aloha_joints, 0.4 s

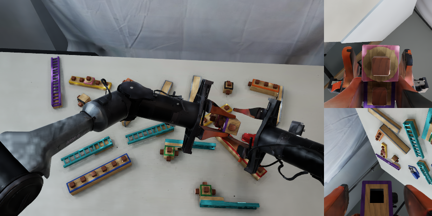R joints -4 68 -34 78 46 32, 294 -166 242, 62 64 -45, -72 24 -65, 57. L joints -29 111 -80 -88 52 -28, 283 -137 266, -4 -95 -31, 71 -24 66, 31. Camera -7 -9 758, 55 3 -83, 5 -100 0
[-0.511, 1.929, -1.397, -1.539, 0.911, -0.495, 0.31, -0.063, 1.182, -0.601, 1.368, 0.801, 0.554, 0.57]

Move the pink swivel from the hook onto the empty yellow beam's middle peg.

[-0.511, 1.929, -1.397, -1.539, 0.911, -0.495, 0.00, -0.047, 1.204, -0.600, 1.407, 0.787, 0.509, 0.57]
